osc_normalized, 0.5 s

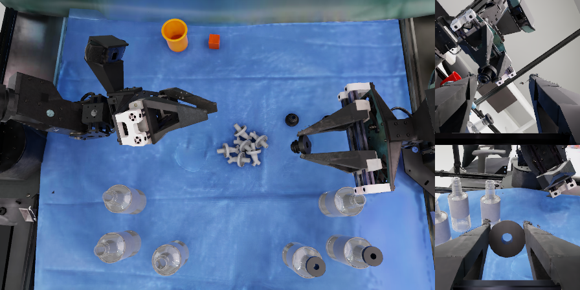R -37 -106 255, -9 100 -3, 100 9 3, 26. L 7 39 274, 0 -97 23, -55 20 81, 42. Camera -142 5 680, 24 4 -97, 1 -100 -4

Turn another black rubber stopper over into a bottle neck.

[-0.162, -0.285, -0.067, -0.503, -0.082, 0.150, 1.00, -0.004, -0.021, -0.002, -0.165, -0.483, 0.151, -0.25]
